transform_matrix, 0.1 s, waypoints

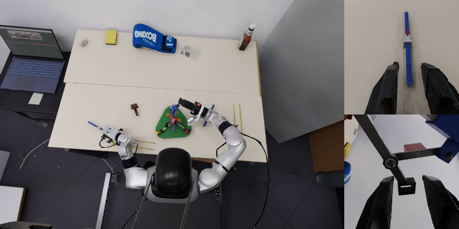R 363 -18 210, 33 93 14, -53 7 85, 32. L 231 365 42, 35 78 -51, 91 -42 -1, 24. Camera -13 14 1079, 33 1 -94, 6 -100 1
right matrix: -0.781 -0.528 0.333 0.363 0.353 0.066 0.933 -0.018 -0.515 0.847 0.135 0.210; gripper: 0.032
left matrix: 0.226 0.907 0.355 0.231 0.459 -0.421 0.783 0.365 0.859 -0.014 -0.511 0.042; gripper: 0.024

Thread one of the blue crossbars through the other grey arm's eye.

right matrix: -0.784 -0.528 0.327 0.363 0.348 0.062 0.935 -0.018 -0.514 0.847 0.135 0.209
left matrix: 0.235 0.904 0.358 0.234 0.478 -0.428 0.767 0.370 0.847 -0.009 -0.532 0.034; gripper: 0.023
